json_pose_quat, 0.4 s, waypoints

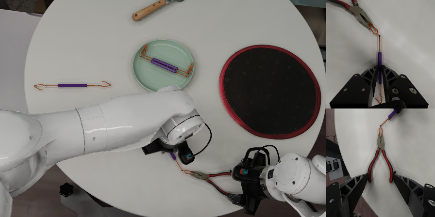R 268 -222 14, 10 32 -94, 95 -30 0, 62. L 373 -56 14, 0 0 -100, -50 87 0, 7. Camera 148 0 865, 36 -5 -93, -2 -100 5
{"right": {"position": [0.268, -0.222, 0.014], "rotation": [0.100, -0.795, -0.582, -0.137], "gripper": 0.062}, "left": {"position": [0.373, -0.056, 0.014], "rotation": [0.001, 0.257, -0.966, -0.001], "gripper": 0.007}}

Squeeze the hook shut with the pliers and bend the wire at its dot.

{"right": {"rotation": [0.102, -0.794, -0.584, -0.136], "gripper": 0.021}, "left": {"position": [0.382, -0.081, 0.014], "rotation": [0.001, 0.101, -0.995, -0.002], "gripper": 0.000}}
